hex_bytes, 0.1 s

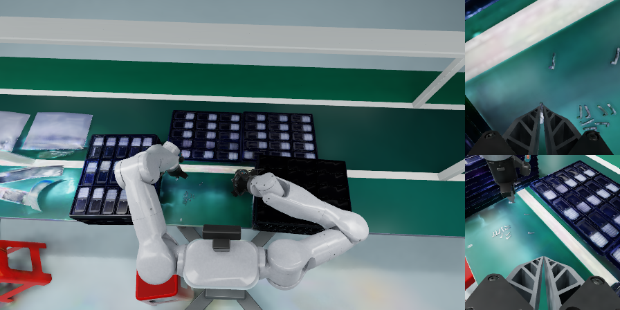R 15 1068 430, -52 73 44, 66 1 75, 0. L -274 1270 520, 0 100 -1, 87 -1 -49, 2. Camera 1338, 1 89 46, 100 -1 0

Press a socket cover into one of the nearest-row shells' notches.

8616C08838458047B9FFF78880A6A87FB7FA76BFFF
